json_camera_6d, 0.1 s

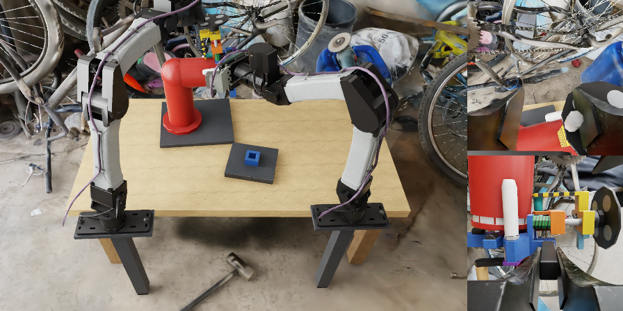R -15 -289 1156, -68 -42 59, -9 -76 -65, 18. L -127 -432 1178, 20 -54 82, 97 0 -24, 61. Camera 1402, 0 -66 -75
{"right": {"position": [-0.015, -0.289, 1.156], "rotation": [-0.724, 0.497, -0.479, -0.092, -0.757, -0.647], "gripper": 0.018}, "left": {"position": [-0.127, -0.432, 1.178], "rotation": [-0.132, -0.840, -0.526, 0.971, -0.002, -0.240], "gripper": 0.061}}

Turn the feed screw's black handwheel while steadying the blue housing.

{"right": {"position": [-0.015, -0.289, 1.156], "rotation": [-0.718, 0.506, -0.478, -0.100, -0.755, -0.647], "gripper": 0.000}, "left": {"position": [-0.137, -0.428, 1.167], "rotation": [-0.075, -0.862, -0.502, 0.985, 0.016, -0.174], "gripper": 0.060}}
